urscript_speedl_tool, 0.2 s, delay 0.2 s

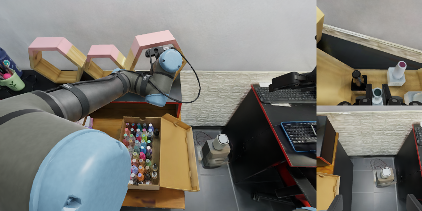R 367 329 300, 0 87 49, 100 1 -2, 88. L -31 547 607, -23 74 63, 94 0 34, 17. Camera 791, -1 80 59, 100 1 0

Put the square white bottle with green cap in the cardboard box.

speedl(in_tool([0.000, 0.000, 0.000, 0.00, 0.00, 0.00]), a=5) # right
rq_move(0) # right
speedl(in_tool([-0.080, -0.043, -0.141, -0.35, 0.02, 0.44]), a=5) # left
rq_move(255) # left
